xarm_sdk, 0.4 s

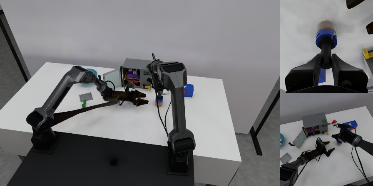R 431 -181 115, 31 -15 -94, 44 90 0, 18. L 412 -96 56, 27 -93 -24, 93 32 -20, 70. Camera -498 -229 888, 75 13 -65, 18 -98 0
right.set_servo_cartesian([431.4, -180.6, 114.6, 179.9, 20.2, 154.1])
right.set_gripper_position(151)
left.set_servo_cartesian([411.7, -95.8, 56.4, -140.5, 71.7, 147.2])
left.set_gripper_position(601)

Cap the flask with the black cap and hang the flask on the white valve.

right.set_servo_cartesian([431.3, -180.6, 114.6, 179.9, 20.2, 154.1])
right.set_gripper_position(0)
left.set_servo_cartesian([427.5, -140.8, 43.6, -178.4, 77.1, 98.4])
left.set_gripper_position(608)
